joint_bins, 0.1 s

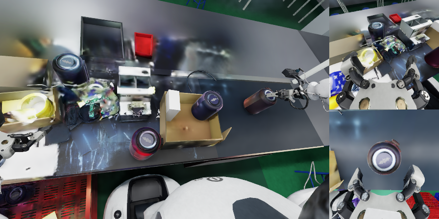R joints -123 49 68 -59 58 -33 36, 481 -621 175, 41 0 -91, 1 -100 0, 120. L joints 94 -74 -148 -118 14 -51 -76, 353 449 221, 89 -36 -29, -38 -93 0, 120. Camera 150 205 711, 40 -29 -87, -13 -96 27

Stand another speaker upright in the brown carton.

124 128 130 130 128 128 127 255 128 128 128 128 128 128 128 255
